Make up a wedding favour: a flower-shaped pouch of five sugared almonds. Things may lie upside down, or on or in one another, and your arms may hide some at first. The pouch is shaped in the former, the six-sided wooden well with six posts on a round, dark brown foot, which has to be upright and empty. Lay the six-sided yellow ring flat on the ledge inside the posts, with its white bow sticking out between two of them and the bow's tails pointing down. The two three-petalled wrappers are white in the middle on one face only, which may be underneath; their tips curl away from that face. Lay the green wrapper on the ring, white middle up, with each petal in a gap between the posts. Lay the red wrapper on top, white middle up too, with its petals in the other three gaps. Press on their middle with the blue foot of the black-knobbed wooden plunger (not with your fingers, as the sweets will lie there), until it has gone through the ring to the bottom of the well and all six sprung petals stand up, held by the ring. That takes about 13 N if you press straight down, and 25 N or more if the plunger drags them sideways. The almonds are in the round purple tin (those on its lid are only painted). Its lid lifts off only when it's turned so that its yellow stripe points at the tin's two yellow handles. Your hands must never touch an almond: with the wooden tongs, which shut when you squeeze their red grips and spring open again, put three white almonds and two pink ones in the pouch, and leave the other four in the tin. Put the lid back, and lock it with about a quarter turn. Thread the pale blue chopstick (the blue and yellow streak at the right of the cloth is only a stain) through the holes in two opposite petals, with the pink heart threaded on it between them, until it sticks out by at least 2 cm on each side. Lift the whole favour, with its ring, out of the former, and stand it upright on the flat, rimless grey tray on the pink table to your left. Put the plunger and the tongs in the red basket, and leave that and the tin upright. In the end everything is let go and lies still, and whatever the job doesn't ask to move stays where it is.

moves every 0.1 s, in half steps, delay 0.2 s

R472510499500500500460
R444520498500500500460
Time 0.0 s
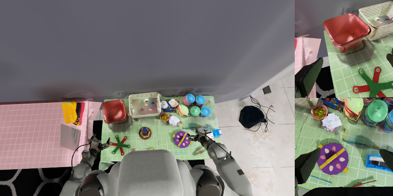C569 R577821314484584551595500531101e617723196 L417818308519559578598496479100e394723174

R422524495499500502460e508522532
R446514499499500502473e523500538
R446514499501496503484
R437520499504496502493
R425524497e497532527
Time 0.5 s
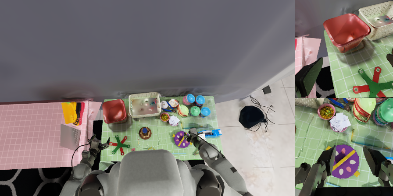C569 R565826313484584551595500530049e618727201 L417818308519559578598496479100e394723174

R451516499e512512533
R451516499505494504500
R440522498510490507500
R428530491509490508500
R453522493505494504500
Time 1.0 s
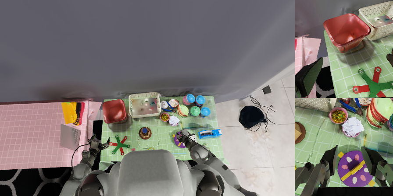C569 R551830314481582554594500533045e618733206 L417818308519559578598496479100e394723174

R452520495508492508500e499514517
R439520500515488511500e497516516
R432532491513486510500
R460522492507492505500
R459520494510490507500
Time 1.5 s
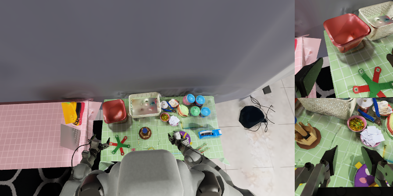C569 R535835313470574561591503542045e615738208 L417818308519559578598496479100e394723174

R441520501517486512500
R443530491513486510500
R446528494516486509500
R437528495519484512500
R444530494513486510500
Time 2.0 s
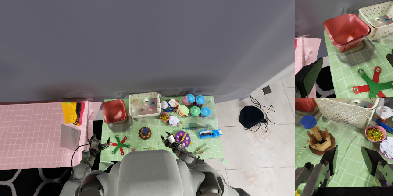C569 R522839313457562565585504553045e611745209 L417818308519559578598496479100e394723174

R448532495514486508500
R442524499517486512500
R448528495513486510500
R473520497507492503500
R479516498507494503500
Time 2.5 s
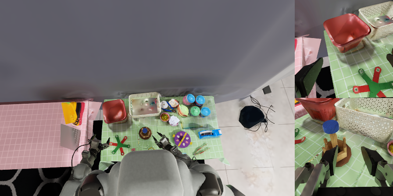C569 R506844312442546567577503564045e603753212 L417818308519559578598496479100e394723174

R472512499508494506500
R473516497507494505500
R479512498505494504500
R482510497504494502500
R486508498504496502500
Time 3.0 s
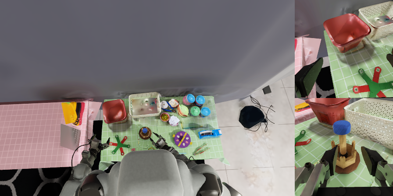C569 R499847312436539567573502569045e598758215 L417818308519559578598496479100e394723174

R487506499503498503500
R489506500504498502500
R487506499
R487504499502498501500
R490504498503496503500
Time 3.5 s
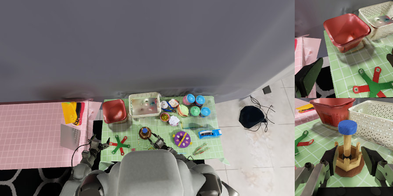C569 R496848312434535566571500571045e596760217 L417818308519559578598496479100e394723174

R494504499
R500506500
hold
hold
hold
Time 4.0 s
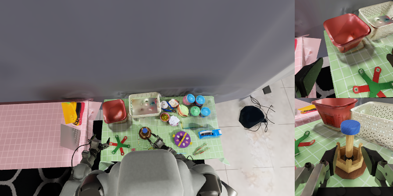C569 R495849312432534565569500572045e594762218 L417818308519559578598496479100e394723174

R479510519502500501500 L505500515491502490473
R459520541503500503500 L510502528483506480473
R465516537 L499494532488506486481
R482516527 L499496532486504483495
R482516521 L508502532478506475500
R486508513502500501460 L510496539480508476500
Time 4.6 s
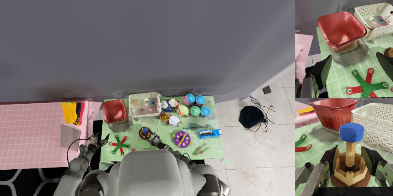C569 R489852318432531566569500572045e588766222 L419819312529564571596482477074e389725180

R494504504502500501460 L515498532478506475500
R501506498500500500468 L523502523477506473500
R500502500500500500484 L526502520479508474500
R501502498498500499484 L529504514478508475500e455494574
R501502498498500499484 L532504511476506475500e454486578
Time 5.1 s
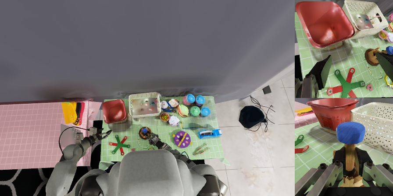C569 R487853320432530566570500572017e586768224 L425818318550567554586454478074e380729194

L533508503474508474500
L537508500475508472500
R501472498 L529506504481506479500e481504559
R501442498 L524504506484504482500e479494554
R498418504 L522506499485506485500
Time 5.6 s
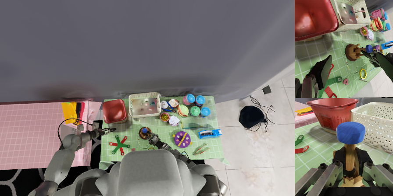C569 R487853320432532566569500572017e586767223 L435818320569562536570430485074e373730211

R497438507 L513504499489504489500
R510442502493508501490e519480467 L520502500487504484500e484490548
R525438498483514499490e526470454 L531502494480504476500e473474578
R515446500490510502490 L514510493486504487500
R519470502487514501490 L514512488484506487500
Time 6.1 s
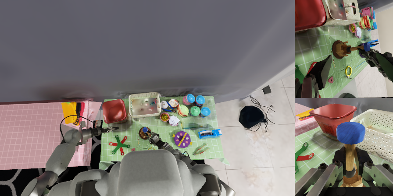C569 R489840319434536566572503570017e593762218 L442818320581553526557418493074e370730223

R536496496474520500490 L527504488479506478500
R538490492471522501490 L527508483475508476500
R541490496472524499490 L524510475473510476500e496482601
R538488492472524499490 L516512468473510476500
R538490492471522501490 L516512463475508476500
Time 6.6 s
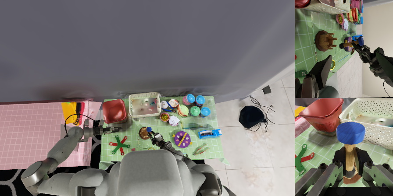C569 R496836317445551566582516555017e596757210 L449817317591539513538408506074e368726241

R536488496471522501490 L514512462475508476500
R540490498472524499490 L515510461475508476500
R536490498474524500490 L506512476485506489500
R536494496472524499490 L496512490494504499500e509494534
R533500499471524501490 L495502502e504490526
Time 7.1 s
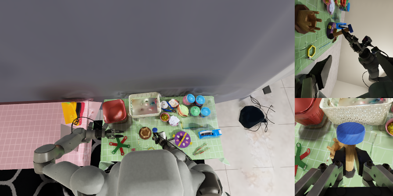C569 R507836313459569559591527531017e594755203 L454818308598518500517404523074e371727261

R530502500471524501490 L498504499
R530508500472524499490e479520513
R527508503472524499490e483522525
R524512504473520497490 Le502490520
R519514506474522500490 Le503486523
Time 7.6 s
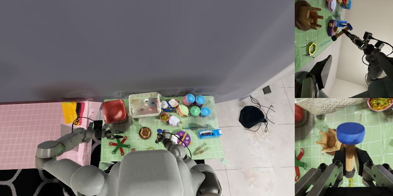C569 R515839310471585544595532502017e585759201 L454818308598517499517405525074e373726265

R519522506472524499490e493528551
R522526505471522496490e496528559
R517528507473522497490
R511532505472522499490 Le504488521
R509538504470524500490e475528559 Le504486526
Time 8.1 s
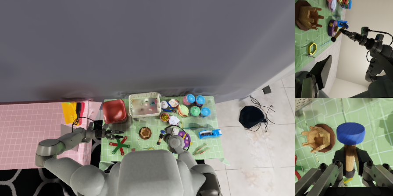C569 R519845309479595524593527474017e580766211 L454819308598518499517405525074e373725268

R515538506470524498490e488524569
R513540505471522496490
R509540504470522498490
R509540504470524498490e494514571
R514540504468524497490e510508578 Le506490522
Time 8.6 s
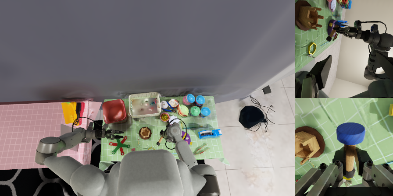C569 R521854308483598501585515450017e572772223 L454819308598518499517405525074e374724270

R514540502476516496490 Le506490522
R507536503484512497490 L500502496
R503530499485510500490e518496545
R504522502489508500490e532492546
R510512507
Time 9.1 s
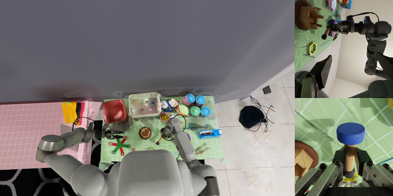C569 R522864308482597482576502435017e571774237 L454819308598518499517405525074e374722273

R500510500 Le506492518
R499510502e531490524 Le507490520
R502512501e541486531
R507510503
R501508503
